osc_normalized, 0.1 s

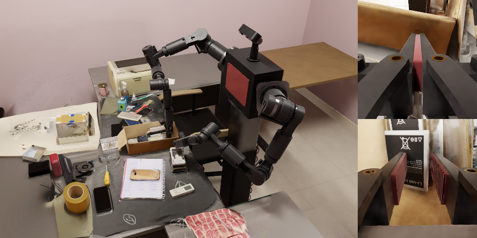R 369 -122 41, 1 8 -100, -7 -99 -8, 27. L 361 -41 63, 13 -77 -62, -99 -15 -1, 0. Camera 869 1408 1282, -29 -77 -56, -94 35 0

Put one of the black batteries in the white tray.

[-0.006, 0.012, -0.002, 0.000, 0.000, 0.000, 0.38, 0.000, 0.000, 0.000, 0.000, 0.000, 0.000, 1.00]
